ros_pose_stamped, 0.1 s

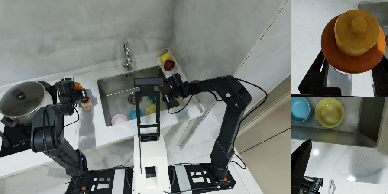R 355 -148 330, 44 16 -88, 33 -94 0, 100. L 379 372 402, 80 9 -59, 11 -99 0, 47. Camera -157 27 1131, 54 -3 -84, -6 -100 0
right_pose: {position: {x: 0.3548, y: -0.1481, z: 0.3299}, orientation: {x: -0.956, y: -0.164, z: -0.240, w: 0.043}}
right_gripper: {position: 0.1002}
left_pose: {position: {x: 0.3786, y: 0.3719, z: 0.4022}, orientation: {x: -0.891, y: -0.051, z: -0.450, w: 0.027}}
left_gripper: {position: 0.0466}

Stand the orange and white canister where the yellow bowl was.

right_pose: {position: {x: 0.3549, y: -0.1480, z: 0.3300}, orientation: {x: -0.956, y: -0.165, z: -0.239, w: 0.043}}
right_gripper: {position: 0.1008}
left_pose: {position: {x: 0.3255, y: 0.3441, z: 0.4093}, orientation: {x: -0.888, y: -0.013, z: -0.459, w: 0.006}}
left_gripper: {position: 0.0022}
